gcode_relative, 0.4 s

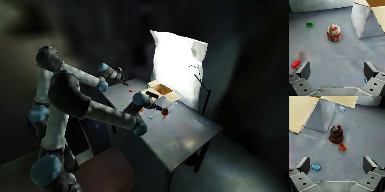R 736 -182 195, 67 22 -71, 31 -95 0, 85. L 737 256 212, 69 -13 -71, -19 -98 0, 85. Camera 176 -805 873, 49 67 -57, 81 -59 0

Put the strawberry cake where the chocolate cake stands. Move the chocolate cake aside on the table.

T1 G91 G1 X63.6 Y16.2 Z-59.4 A0.1 B1.1 C3.6 S84.9
T2 G91 G1 X80.6 Y-8.3 Z-63.1 A0.0 B0.3 C-2.1 S85.0
